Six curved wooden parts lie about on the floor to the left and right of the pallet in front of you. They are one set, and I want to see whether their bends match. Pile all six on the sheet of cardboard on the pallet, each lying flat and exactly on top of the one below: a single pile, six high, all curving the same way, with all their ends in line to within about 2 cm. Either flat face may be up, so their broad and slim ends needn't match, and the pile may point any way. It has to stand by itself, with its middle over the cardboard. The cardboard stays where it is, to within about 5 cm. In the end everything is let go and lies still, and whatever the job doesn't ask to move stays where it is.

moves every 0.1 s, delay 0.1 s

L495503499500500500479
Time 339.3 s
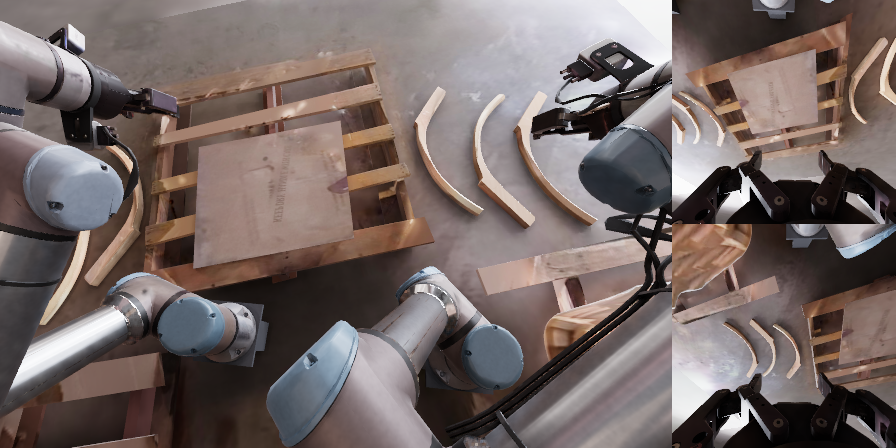C567 R595615339507588547401502511087 L408611357504586551400501507088

L490507499500500500479
L475517496500500500479
L462526495
L444538492499499500490
L430548490498498500500
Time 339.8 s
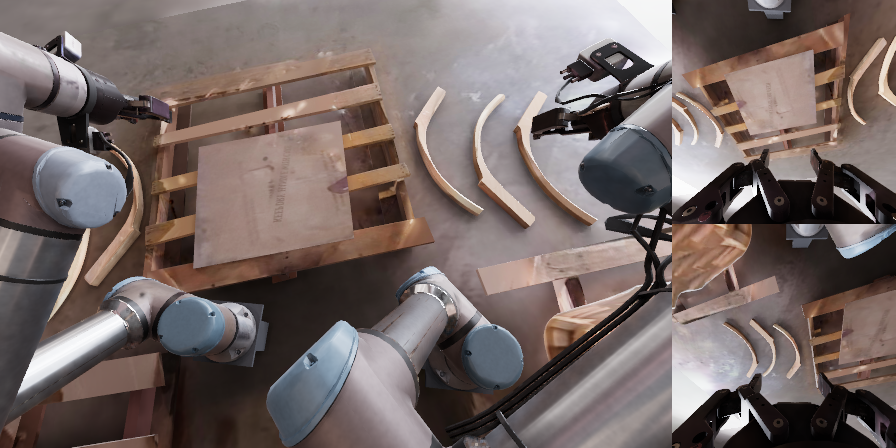C567 R595615339507588547401502511087 L403615357504586551400501507066

L418556488497497500500
L411562487496496500500
L407564485495495500500
L406565485494494500500
L405566484493494500500
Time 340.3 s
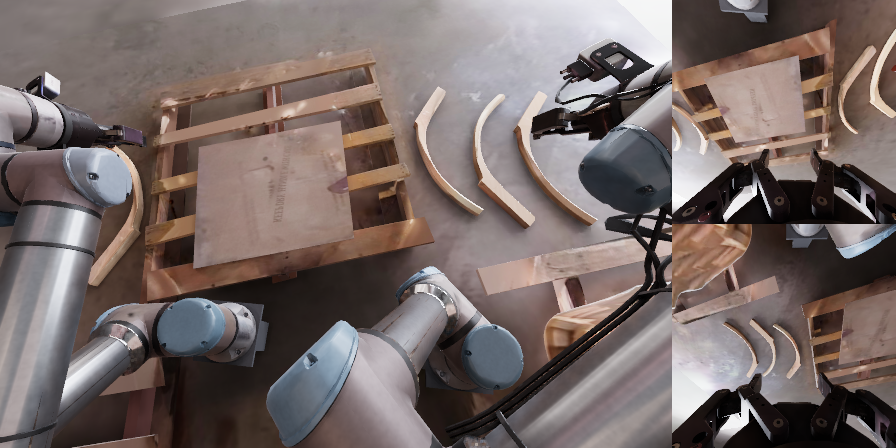C567 R595615339507588547401502511087 L376633354502588547400501503067

L405566484493493499500
L404566484493493499500
L404567484492493499500
L404567483492493499500
L404567483492493499500
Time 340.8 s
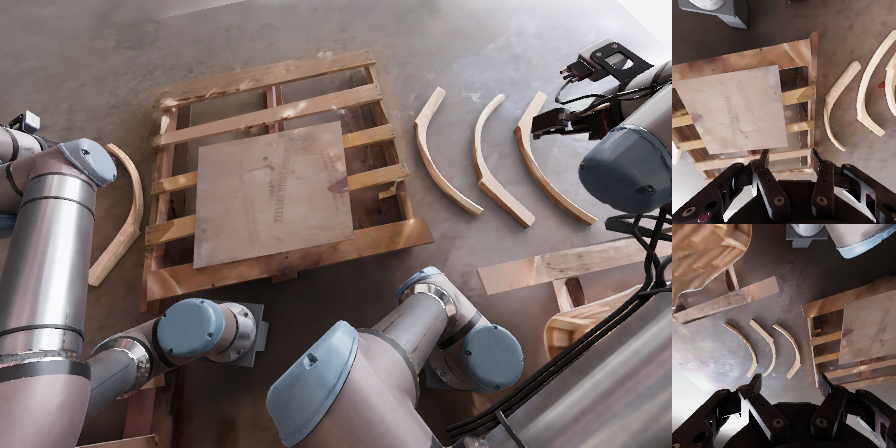C567 R595615339507588547401502511087 L348653350499592540400501496067

L404565484493492499500
L404565484493492499500
L404566485493492499500
L404566485493493499500
L404566485492493499500
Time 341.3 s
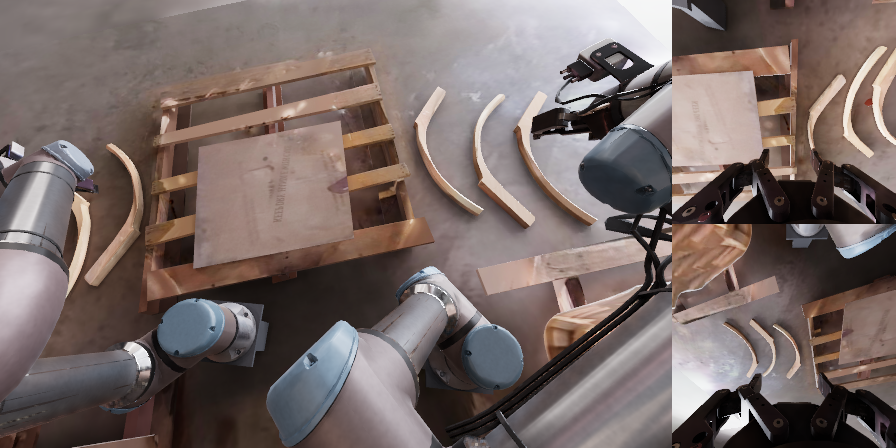C567 R595615339507588547401502511087 L319672347497594533401501488067

L404566484492493499500
L404566484492493498500
L404567484492492498500
L404567485493492498500
L404567485493492498500
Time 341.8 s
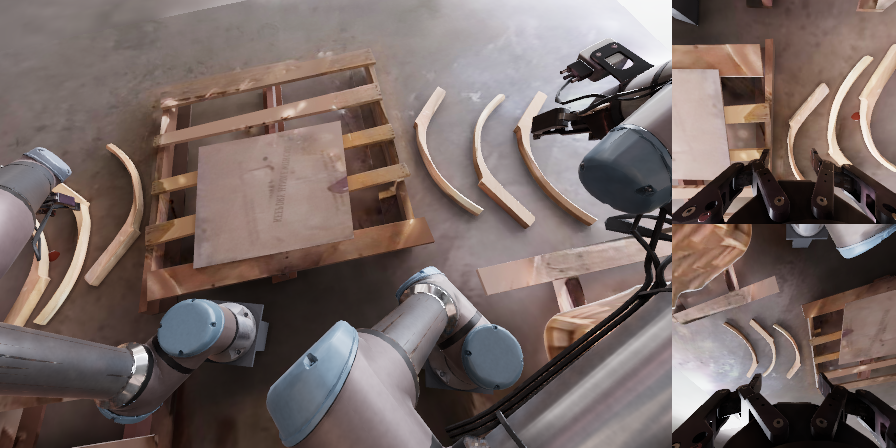C567 R595615339507588547401502511087 L293690344496597525402501481067

L404567485493493498500
L404567484493493498500
L405567484492493498500
L405567484492493498500
L405567484493493498500
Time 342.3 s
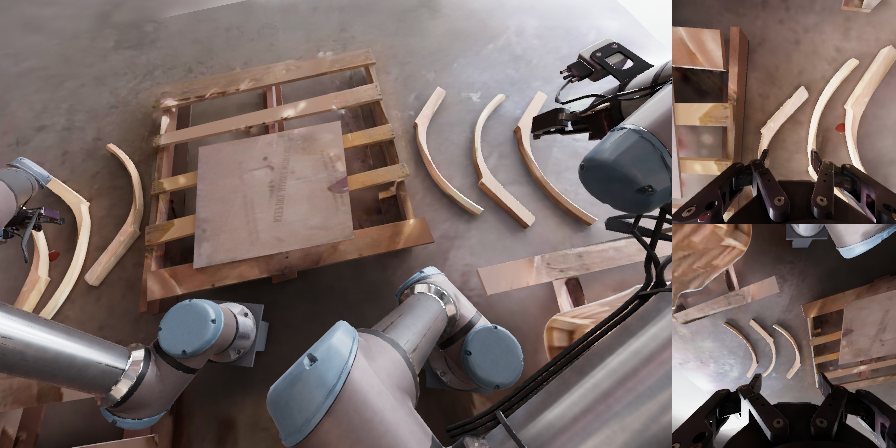C567 R595615339507588547401502511087 L261712340497599517404501473067

L404567484493493498500
L404566484494494498500
L403565484495495498500
L405562484496496498500
L407558484497497499500
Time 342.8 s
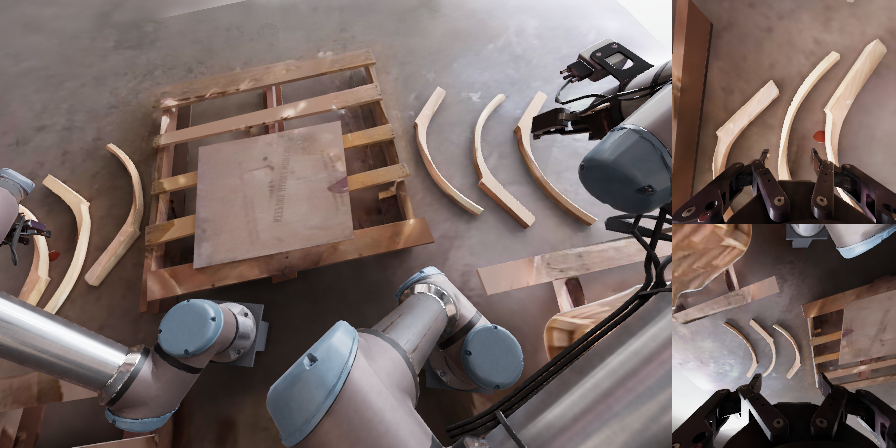C567 R595615339507588547401502511087 L232731337498599510406501467067

L415551485
L422545487
L435537488
L445530490
L459522492
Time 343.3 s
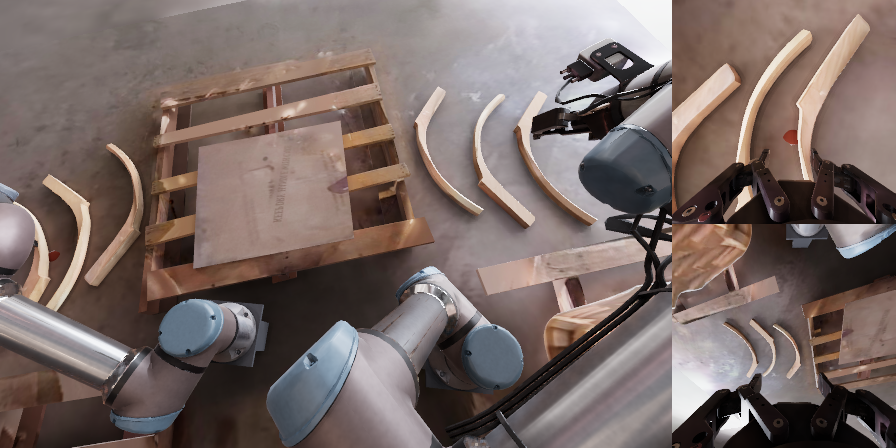C567 R595615339507588547401502511087 L210744334498600509406501465067

L470516494
L481511496
L489507497
L494504498
L497503498
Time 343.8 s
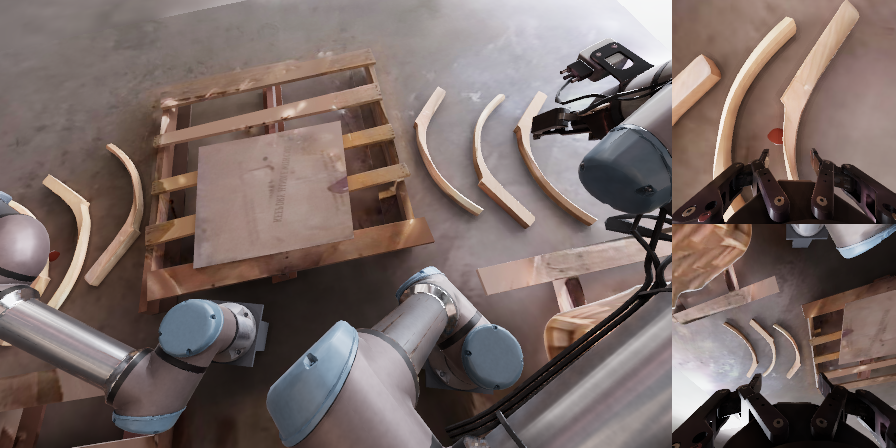C567 R595615339507588547401502511087 L201748333498600508406501465067

L498502499
L499502499
hold
hold
hold
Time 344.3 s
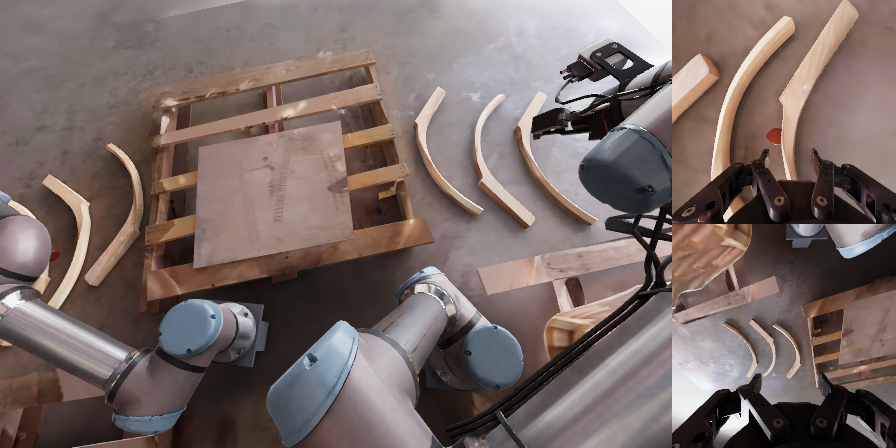C567 R595615339507588547401502511087 L201748333498600508406501465067

hold
L499507500
L498513502
L496526504
L495537505501501499500
L496541505
L497542505
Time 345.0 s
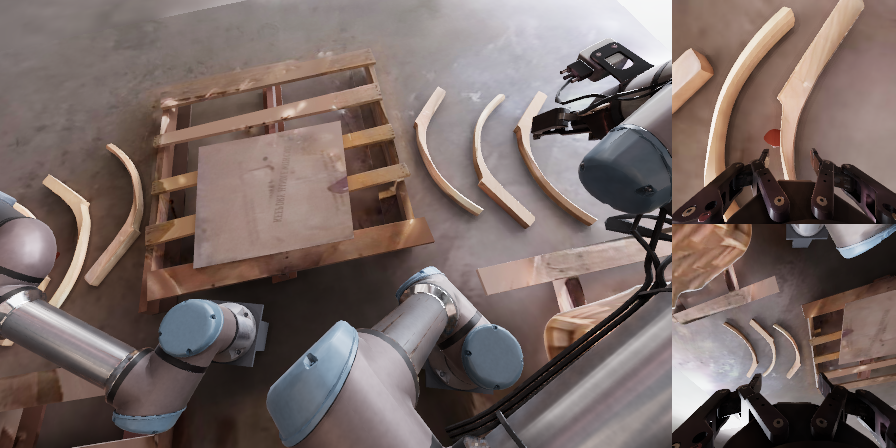C567 R595615339507588547401502511087 L200754333498600508406501465067

L499539503
L500535502
L500529501
L500524501
L500516501500500501460
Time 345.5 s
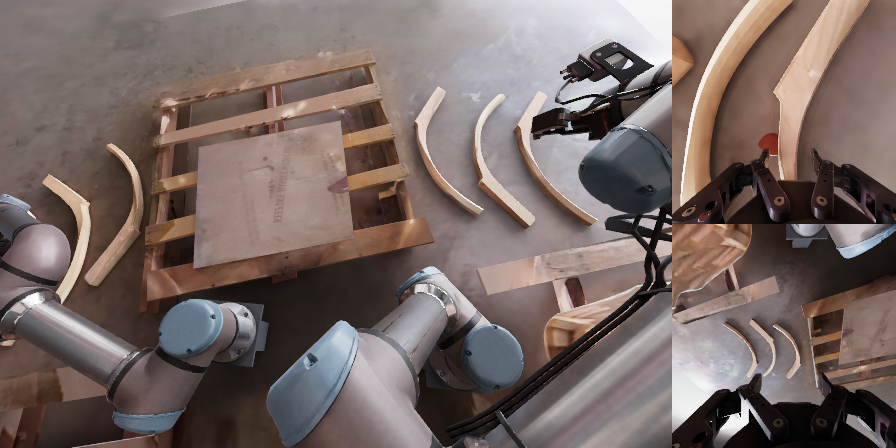C567 R595615339507588547401502511087 L199766334499600509406502466067

L500510501500500501460
L500505501500500500460
L500503500
L501502500500500500460
L500500501500500500461
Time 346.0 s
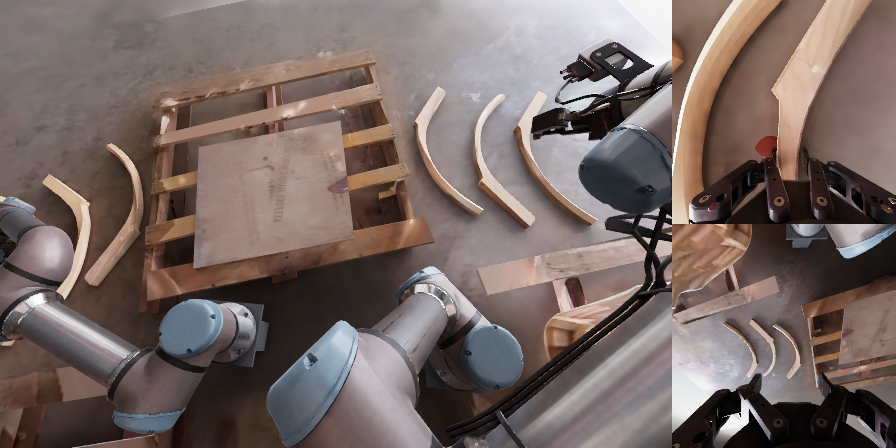C567 R595615339507588547401502511087 L199768334499600509406502466036

L500500501500500500465
L500500501500500500464
L501497501500500500464
L501494500
L503484500
L505473499
L508452499
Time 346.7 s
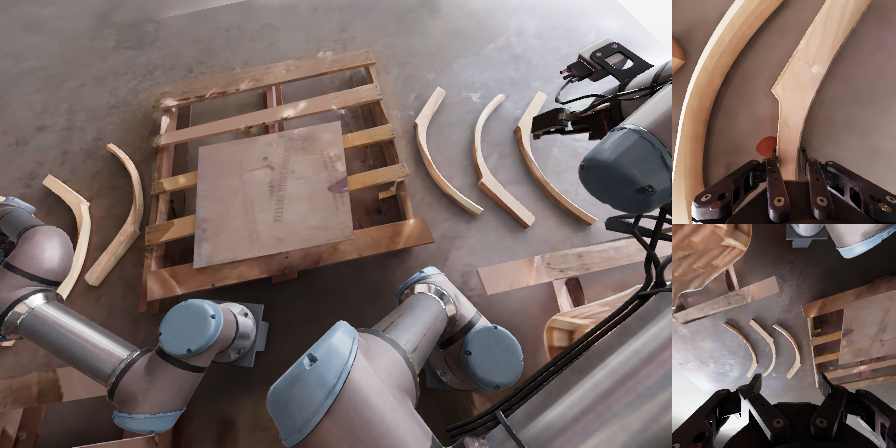C567 R595615339507588547401502511087 L200768334499600509406502466036

L510433499
L522416501
L533404504
L552406510500499501490
L568411516500498501490
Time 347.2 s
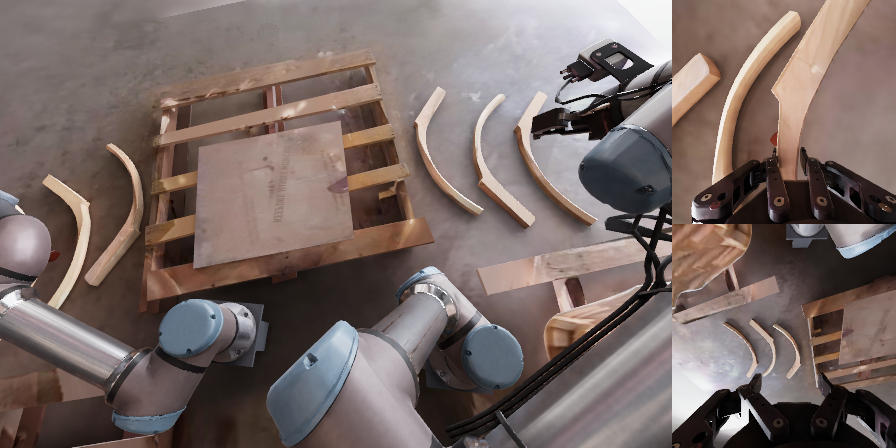C567 R595615339507588547401502511087 L206746334499600509406502466036

L585429523500496501490
L597445528500495501490
L605463532500493501490
L610477534500492501490
L612486536500491501490
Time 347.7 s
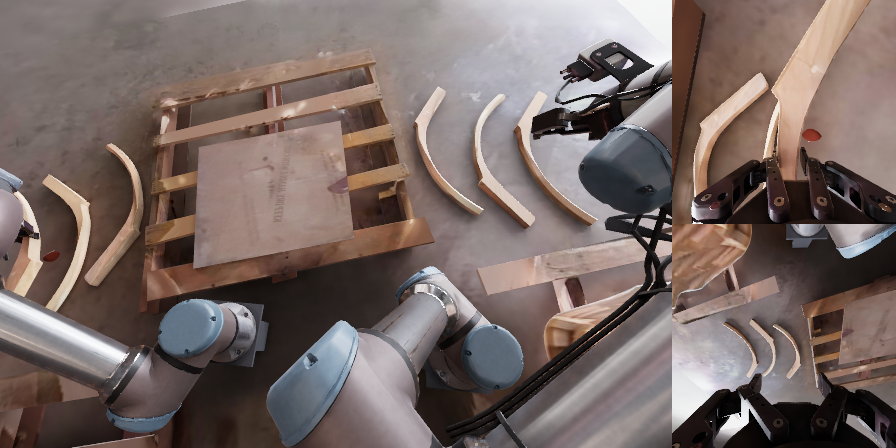C567 R595615339507588547401502511087 L230730340499600508408502462036

L614491537500490501490
L614494537500489501490
L614495537500489501490
L614496537500489501490
L614496537500489500490
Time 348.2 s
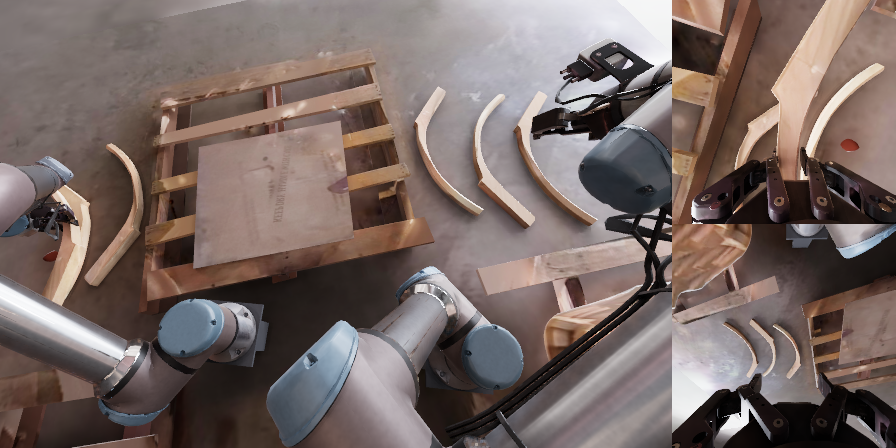C567 R595615339507588547401502511087 L267728351497600507413501451036

L614497537500489500490
L613497537500489500490
L613497537500488501490
L613497537500488501490
L613497537500488501490
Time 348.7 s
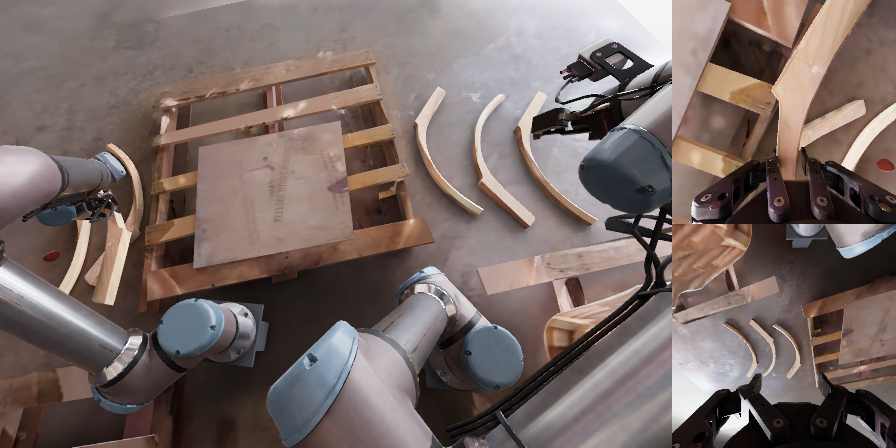C567 R595615339507588547401502511087 L302728361496600506419501441036

L613497537500488501490
L614497537500489500490
L614498537500489500490
L614498537501489500490
L614498537501489500490
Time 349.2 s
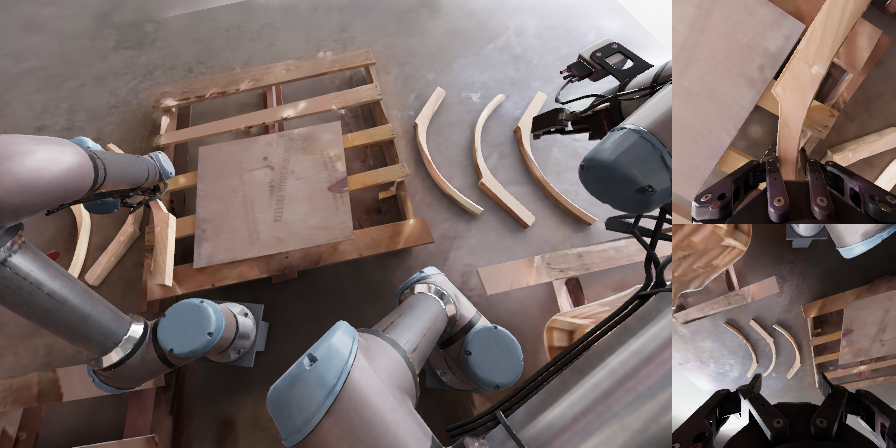C567 R595615339507588547401502511087 L336727371496600505427500432036

L613498537501488500490
L613498537500488500490
L613497536500488500490
L614497536500489501490
L614496535500489501490
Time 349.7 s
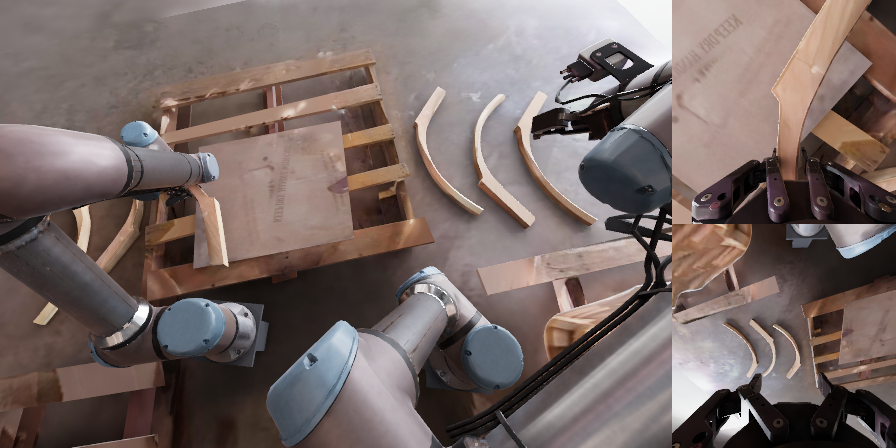C567 R595615339507588547401502511087 L367727381495600505435500424036

L615495535500489500490
L615494535500490500490
L615492537500491500490
L615491536500492500490
L615492535500493500490
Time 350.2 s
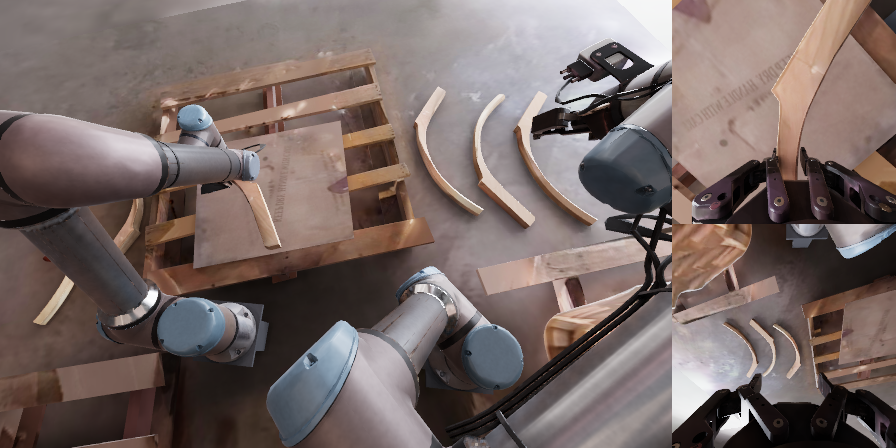C567 R595615339507588547401502511087 L401726391494600504443500418036

L611496533500495500490
L606502532500496500490
L591514527
L577524523
L555531516
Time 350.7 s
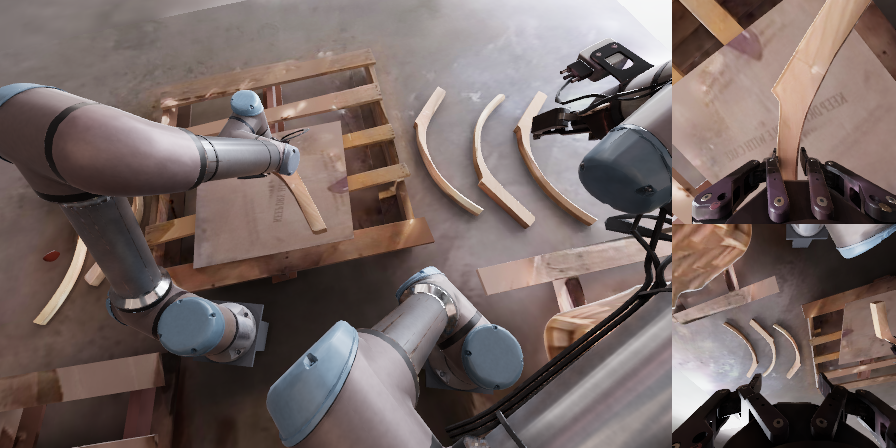C567 R595615339507588547401502511087 L436727400494600503448500415036

L538535511
L523534506
L513532504
L507527502
L504523501
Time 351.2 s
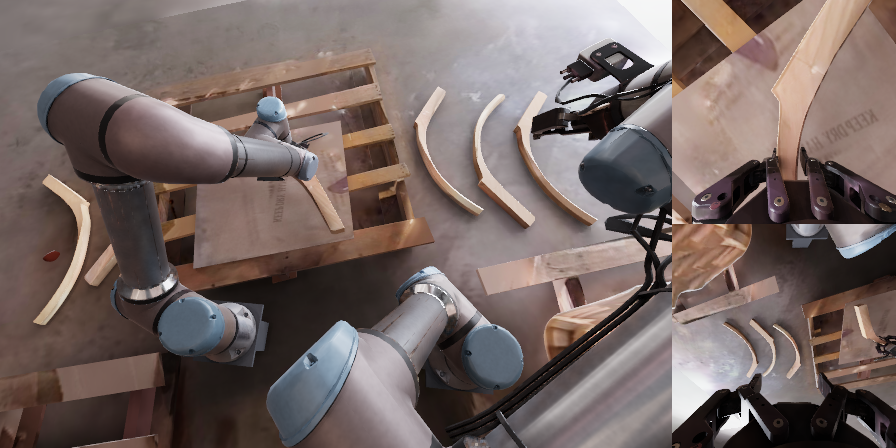C567 R595615339507588547401502511087 L444736402494600503448499414036

L502515501
L502509501
L501505500
L501502500
hold
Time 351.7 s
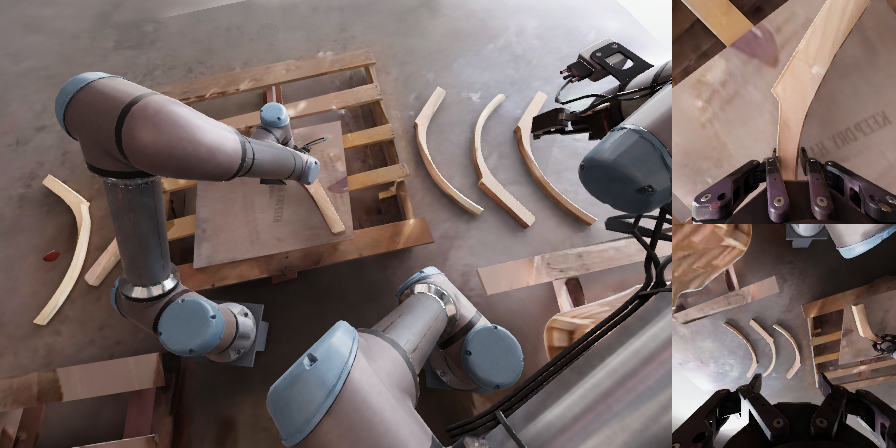C567 R595615339507588547401502511087 L445741403494600503448500414036

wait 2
L501501499
L500501499501501500490
L500502499
L500502499
L500503499
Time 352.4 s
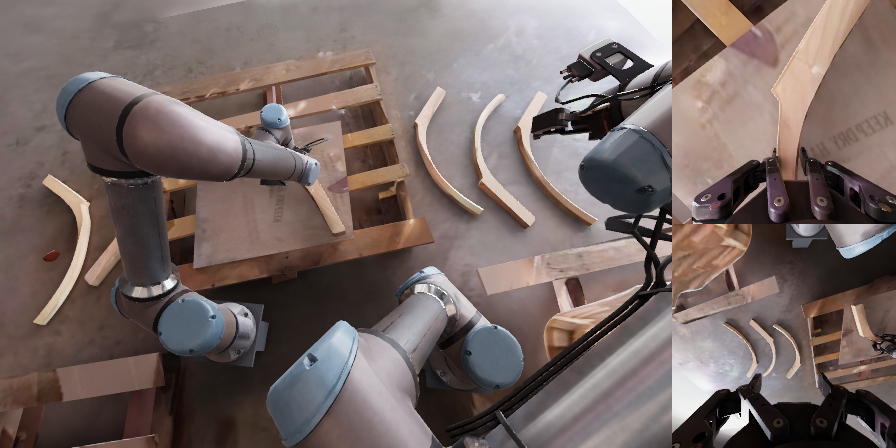C567 R595615339507588547401502511087 L445741403494600504448500415036

L500503499
L500503500
L500503500
L500503500
L500503500
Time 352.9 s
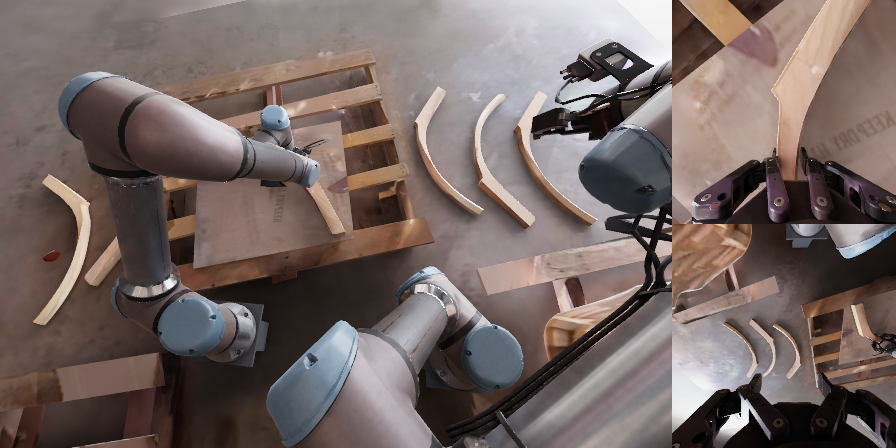C567 R595615339507588547401502511087 L445742402494600504448500415036

L500503500
L500502500
L500503500
L499503500
L499503500
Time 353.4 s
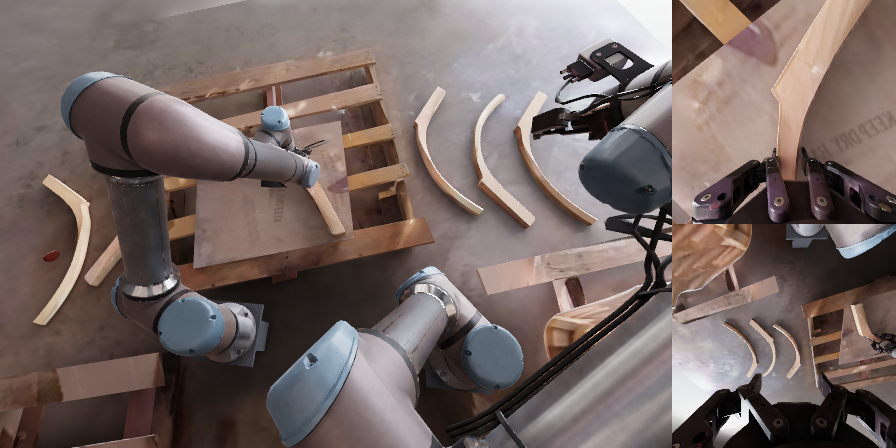C567 R595615339507588547401502511087 L445743402494600504448501415036

L499503500
L499503500
L500500500
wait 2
L500498499
L499497499
L499496499
L499496499
L500497499
L500497500500500500531
L500497500500500500531
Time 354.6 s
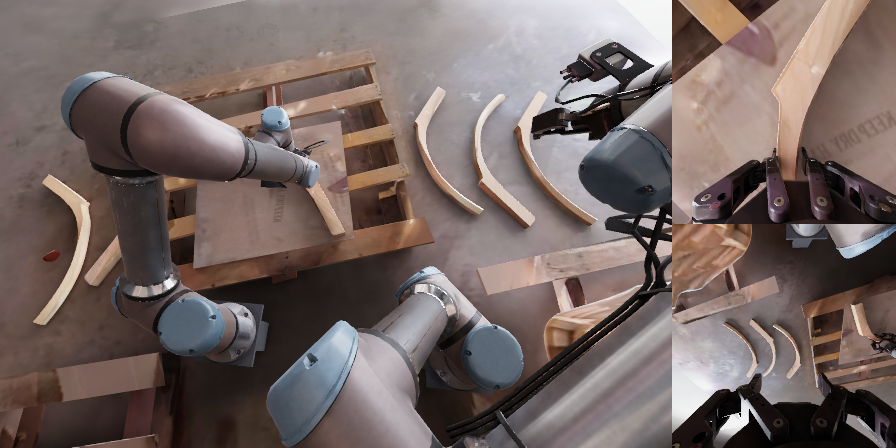C567 R595615339507588547401502511087 L445743402494600504448500415036

L500497500500500500531
L500497500500500500531
L500498500500500500528
L500498500500500500511
hold
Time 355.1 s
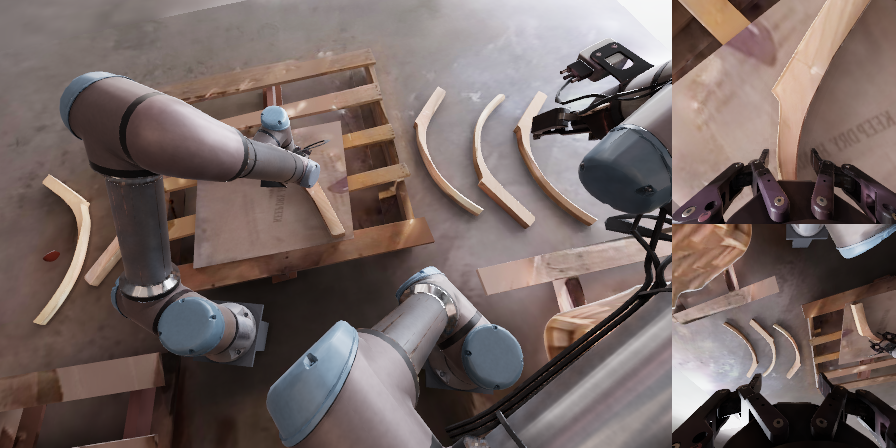C567 R595615339507588547401502511087 L445743402494600504448500415067

hold
L500493500
L500487500
L500468500
L499452500
L483434498
L468422496501502500500
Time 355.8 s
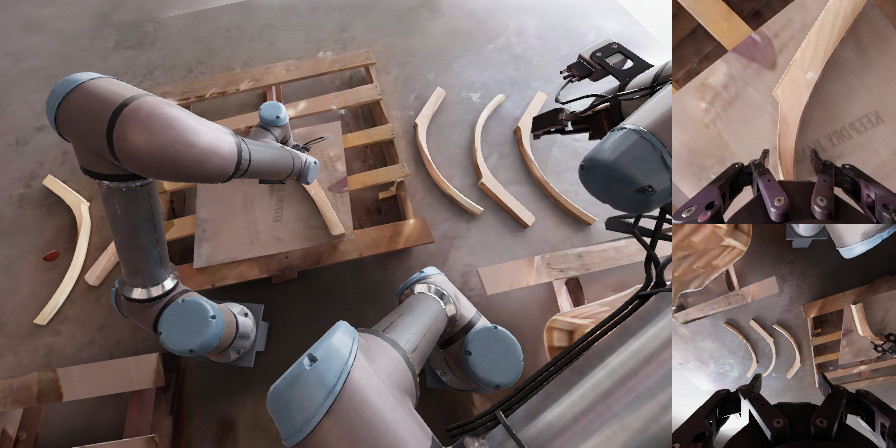C567 R595615339507588547401502511087 L445736402494600504448500415067

L442428492500505499500
L421438488500508499500
L405457484500512499500
L395471482499516499500
L389483481499519499500
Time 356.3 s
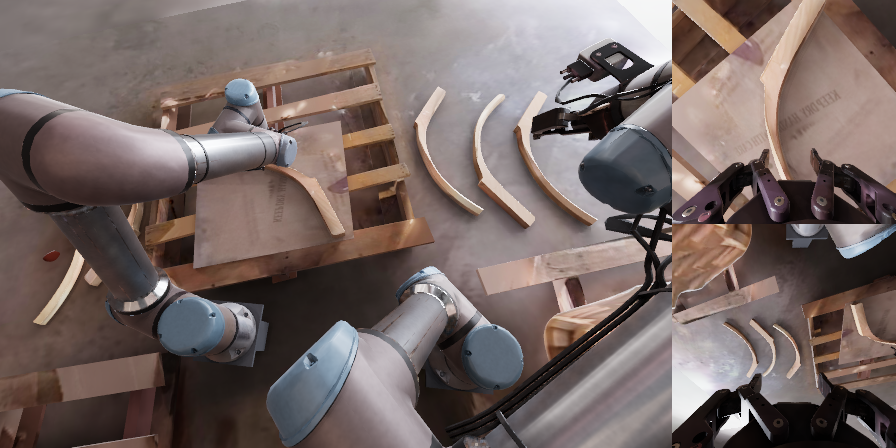C567 R595615339507588547401502511087 L424716400495600505441501419067

L387491480499521499500
L385496480499522498500
L385498480499522498500
L385499480499523498500
L385499480499523498500
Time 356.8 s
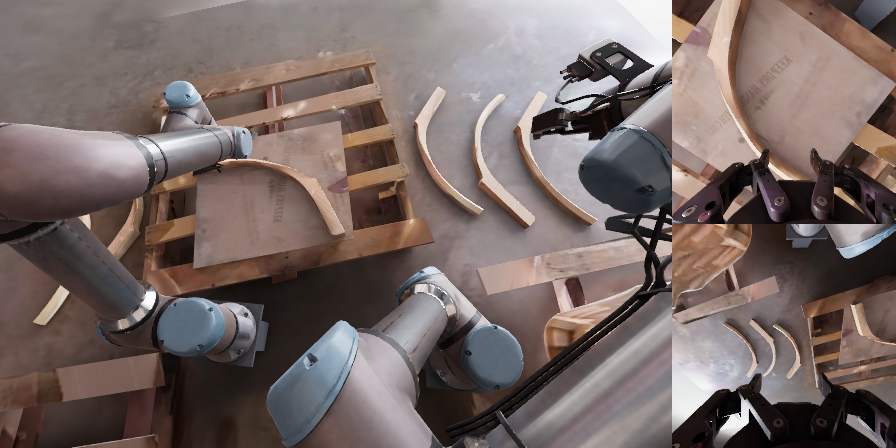C567 R595615339507588547401502511087 L390714395497600504425501434067

L385500481499523499500
L384501480499523499500
L384501480499523499500
L384501480499523499500
L384502480498523499500
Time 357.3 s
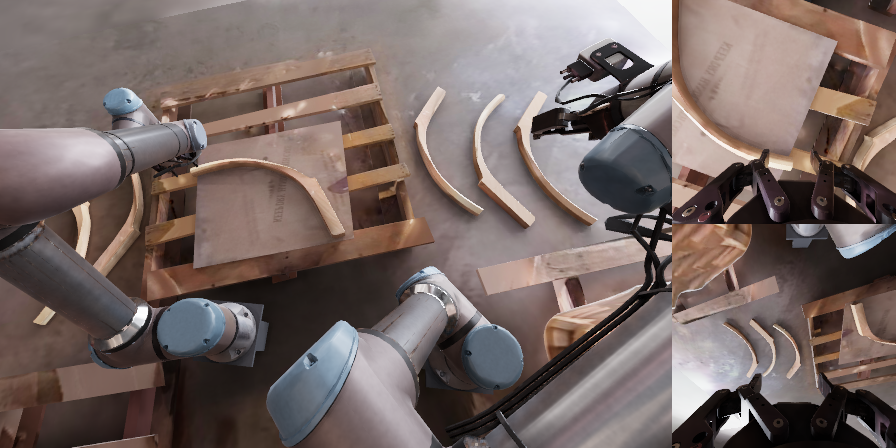C567 R595615339507588547401502511087 L355713391499600504411501454067

L384504480498523499500
L385511480498523499500
L386518480498523499500
L390531481499521499500
L393543481499519499500
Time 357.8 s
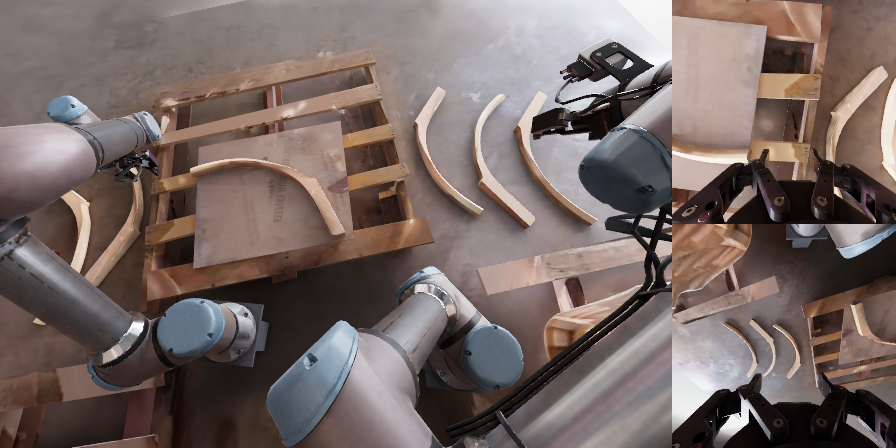C567 R595615339507588547401502511087 L324715387500600502403501475067

L402556483499515499500
L410566484499512500500
L425569486499508500500
L437569488500505500500
L450562490
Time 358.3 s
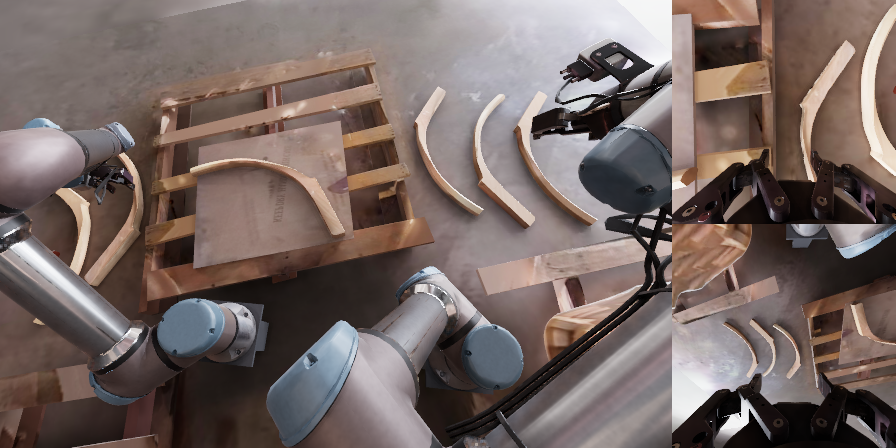C567 R595615339507588547401502511087 L294733383501600500400501490067

L460555492
L471543494
L479532496
L486521497
L492513498
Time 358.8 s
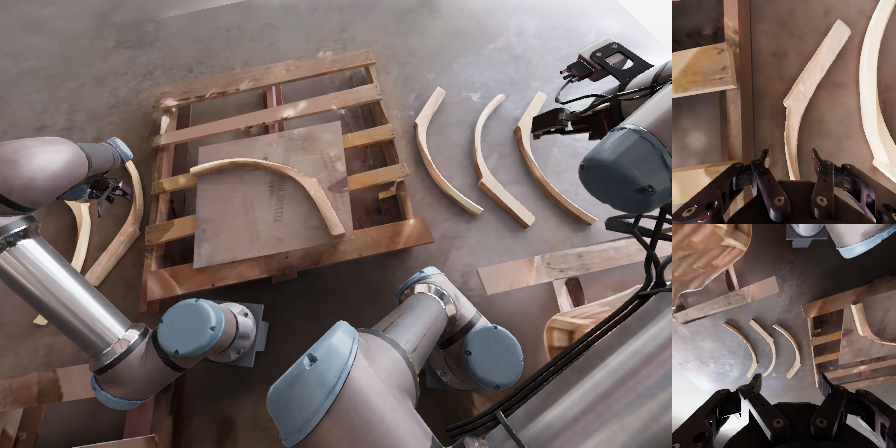C567 R595615339507588547401502511087 L284747382501600501400501491067

L495508499
L497505499
L498503500
L499502500
hold
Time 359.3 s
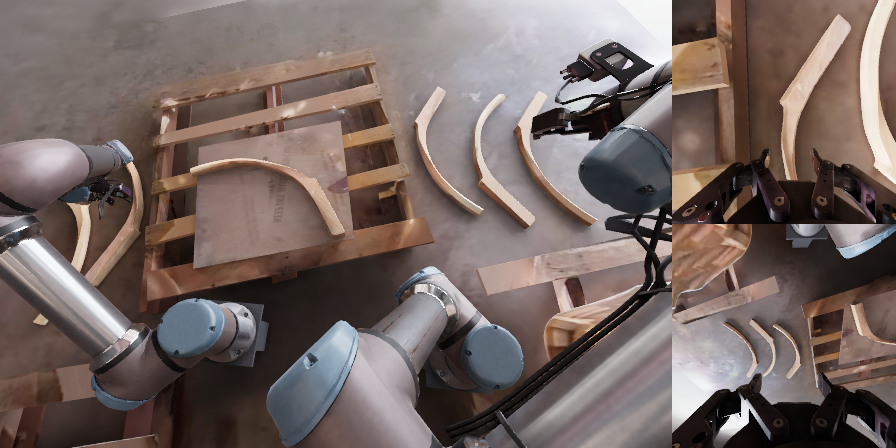C567 R595615339507588547401502511087 L283749381501600501400501491067

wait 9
L499506501
L499512502
L498526504499501500500
L498538505
L498542504
L499542504
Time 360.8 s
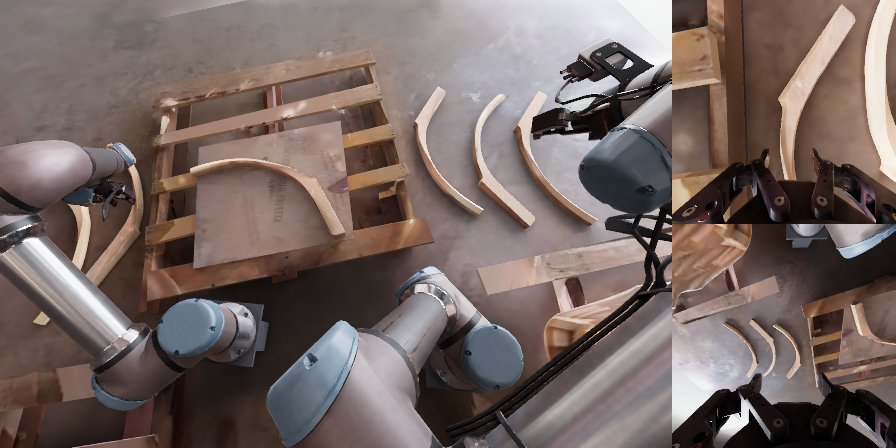C567 R595615339507588547401502511087 L282754382501600500400502492067

L500539503
L501536502
L501530502
L501525501
L501517501500501500460
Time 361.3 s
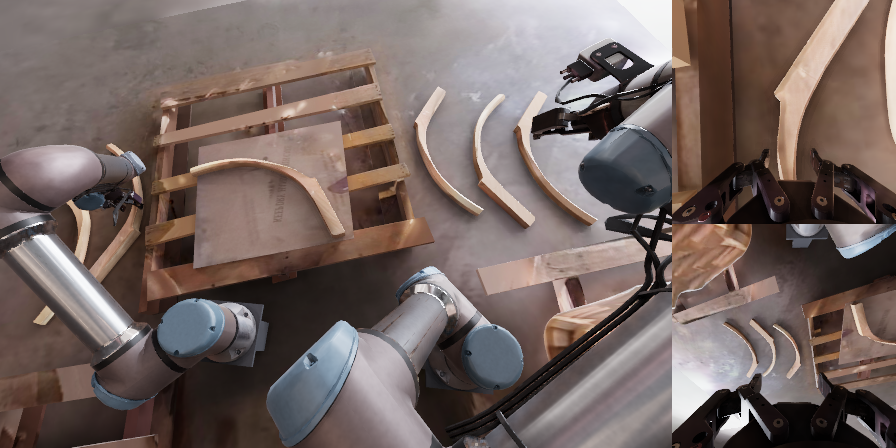C567 R595615339507588547401502511087 L282765383501600500400501492067

L501510501500501500460
L501505501500501500460
L501502501
L501501501500500500460
L501500501500500500461
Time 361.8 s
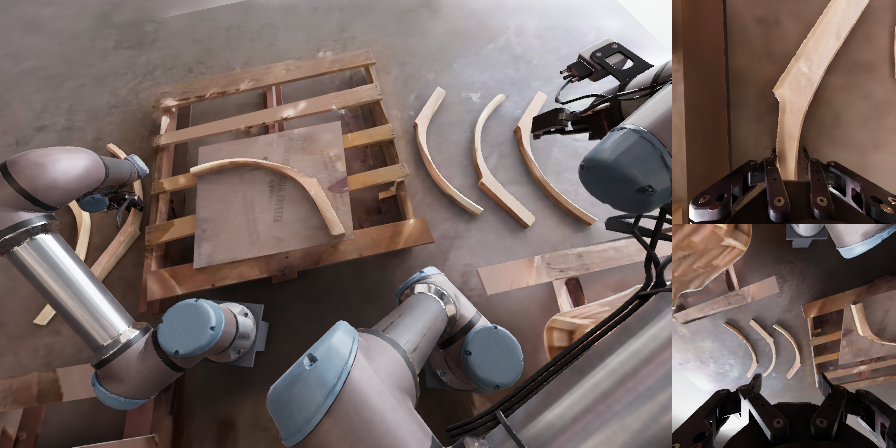C567 R595615339507588547401502511087 L282769383501600500400501493036

L501499501500500500465
L501499501500500500465
L501499501500500500465
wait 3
L501496501
L501493501
L501484501
L502474501
L501455500
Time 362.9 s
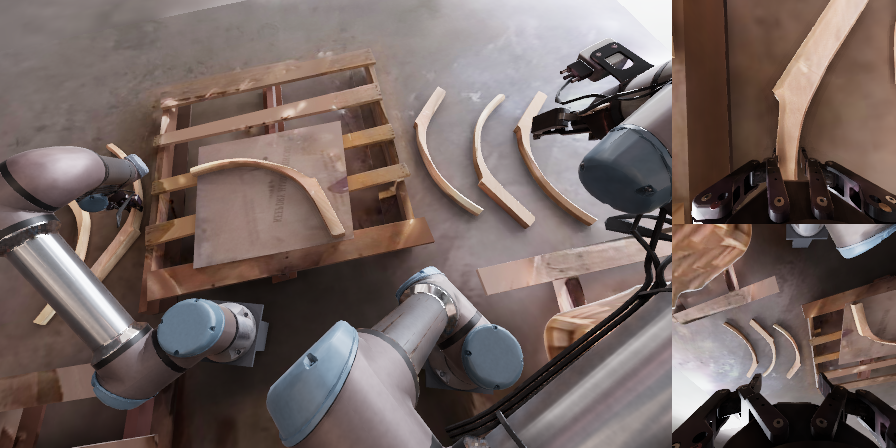C567 R595615339507588547401502511087 L283767383502600500400502493035

L501439501
L509420502
L517406503
L536405506500496500490
L552407508500492500490
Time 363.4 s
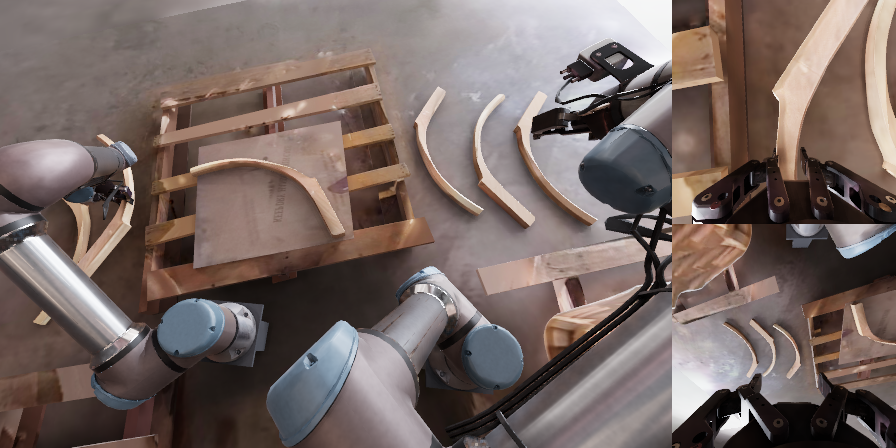C567 R595615339507588547401502511087 L285747383502600500400502493035

L570422510500486500490
L584436512500481500490
L594453513500477500490
L600466514500474500490
L603476514500473500490
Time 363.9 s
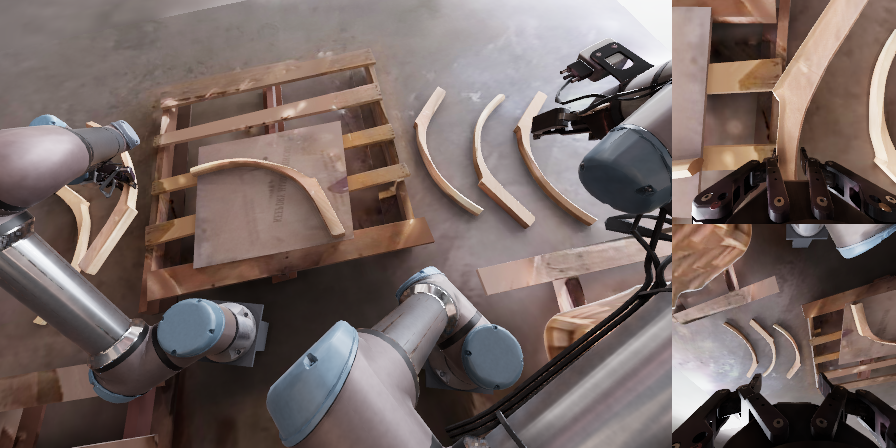C567 R595615339507588547401502511087 L305728386502600500402502478035

L604482515500472500490
L605485514500472500490
L606486515500472500490
L606487514500472500490
L606487515500472500490
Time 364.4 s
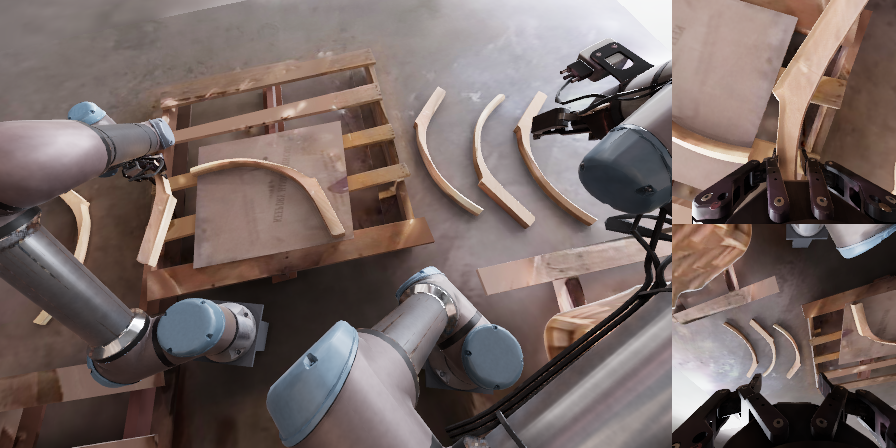C567 R595615339507588547401502511087 L340722390502600500414502449035

L606488515500472499490
L606488515501472499490
L607489515501472499490
L607490514501472500490
L605491514500475500490
